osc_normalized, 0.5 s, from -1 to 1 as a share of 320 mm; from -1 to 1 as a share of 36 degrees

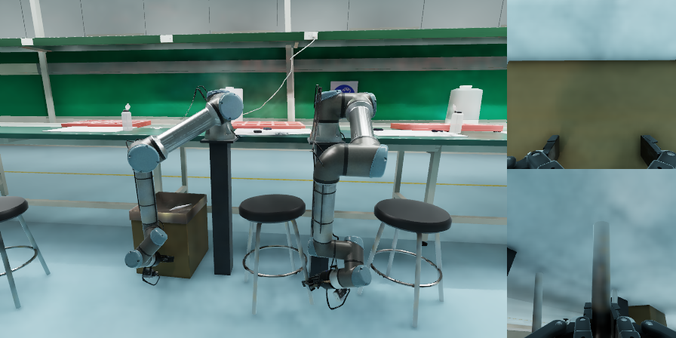R -253 -178 135, 57 62 -53, -76 65 -6, 22. L -93 559 117, 87 -5 -48, 6 100 0, 88. Camera -1438 -62 949, 97 10 -24, 11 -99 0

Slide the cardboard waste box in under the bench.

[0.000, 0.000, 0.000, -0.002, 0.004, -0.003, 1.00, 0.000, 0.000, 0.000, 0.000, 0.000, 0.000, -1.00]
